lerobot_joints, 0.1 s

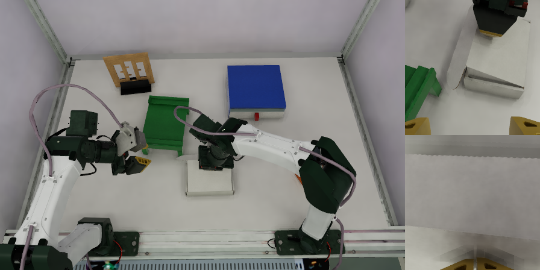R joints 52 101 75 -52 -4 52, 217 -12 79, 7 19 -98, 2 -98 -19, 0. L joints -2 59 52 -60 51 62, 201 169 203, 22 -79 -57, -97 -26 -1, 43. Camera -168 6 954, 50 0 -87, -1 -100 -1
{"right_j1.pos": 51.5, "right_j2.pos": 101.1, "right_j3.pos": 74.6, "right_j4.pos": -52.1, "right_j5.pos": -3.9, "right_j6.pos": 51.6, "right_grip.pos": 0, "left_j1.pos": -2.5, "left_j2.pos": 59.1, "left_j3.pos": 51.9, "left_j4.pos": -59.5, "left_j5.pos": 51.2, "left_j6.pos": 61.6, "left_grip.pos": 47}

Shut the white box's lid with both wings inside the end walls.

{"right_j1.pos": 50.6, "right_j2.pos": 102.5, "right_j3.pos": 74.6, "right_j4.pos": -51.0, "right_j5.pos": -5.6, "right_j6.pos": 50.1, "right_grip.pos": 0, "left_j1.pos": -2.5, "left_j2.pos": 59.1, "left_j3.pos": 51.9, "left_j4.pos": -59.5, "left_j5.pos": 51.2, "left_j6.pos": 61.6, "left_grip.pos": 48}
